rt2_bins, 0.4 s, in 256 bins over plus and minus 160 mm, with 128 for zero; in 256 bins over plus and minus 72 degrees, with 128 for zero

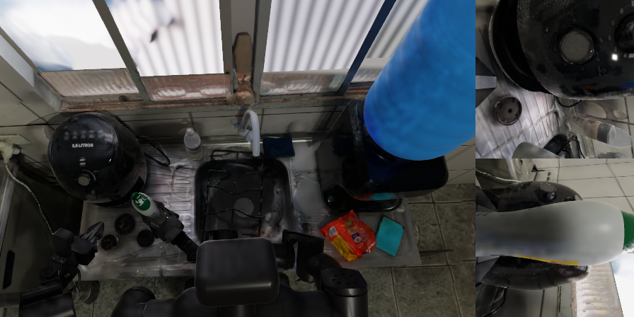R 310 270 185, 71 71 -1, 71 -71 0, 36. L 262 433 157, 77 -31 -56, -38 -93 0, 0. Camera 69 -4 1211, 36 -1 -93, -5 -100 0

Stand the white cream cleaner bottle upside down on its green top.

0 128 128 128 128 128 128 255 136 122 135 125 125 125 255
